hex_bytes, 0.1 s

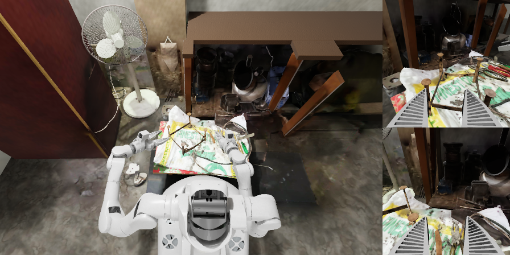R 178 1126 743, -15 45 88, 99 1 17, 70. L -205 1127 715, 63 44 64, 72 -4 -69, 68. Camera 1323, -2 82 57, 100 2 0

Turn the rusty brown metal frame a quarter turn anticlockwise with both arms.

8156FA8787D87EC81872581077A8977477EB8586FB
